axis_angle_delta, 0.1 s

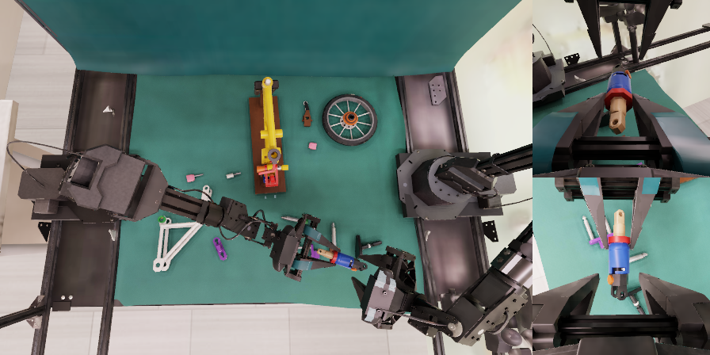R -215 -192 167, 34 41 -85, 92 -32 21, 44. L -189 -145 129, -33 -94 -2, -93 33 -17, 27. Camera -150 25 793, 22 -2 -97, 0 -100 2

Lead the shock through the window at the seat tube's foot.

right position: -0.5 -0.6 0.8; rotation: 1.00 0.03 -0.06 0.5; gripper: 4.4
left position: 0.0 0.0 0.0; gripper: 0.0
